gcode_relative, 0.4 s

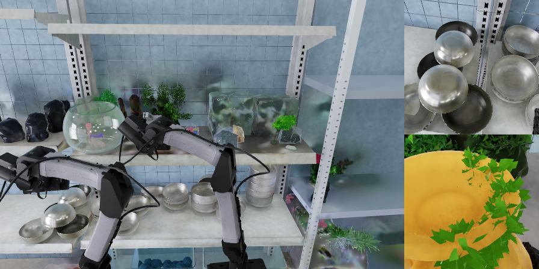R 296 35 396, 93 -19 -31, -19 -98 1, 75. L 188 395 297, 84 0 -55, 2 -100 3, 94. Camera -720 5 833, 91 -13 -38, -14 -99 1

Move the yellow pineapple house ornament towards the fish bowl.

T1 G91 G1 X-0.4 Y0.3 Z0.9 A0.4 B0.0 C0.3 S93.9
